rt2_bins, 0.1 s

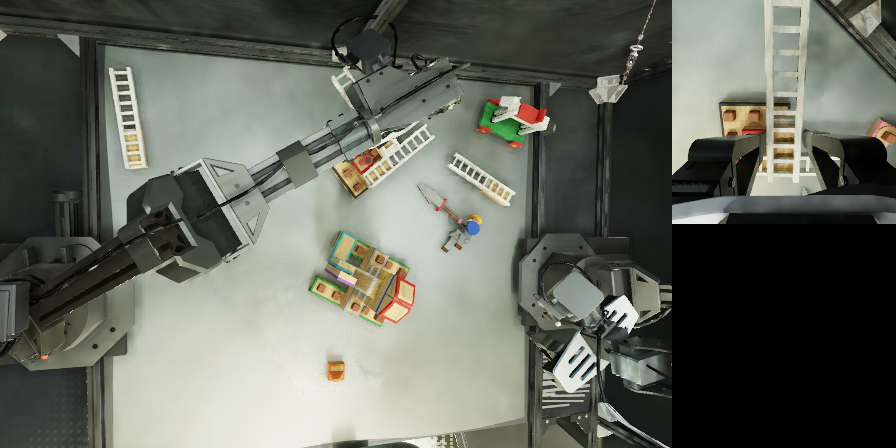R -37 -270 194, -1 1 -100, -64 76 1, 36. L 284 -28 89, 0 -2 -100, 64 -77 1, 31. Camera 144 198 711, -3 -24 -97, 1 -97 24

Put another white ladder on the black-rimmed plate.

0 128 128 128 128 128 128 90 128 128 126 128 128 128 255
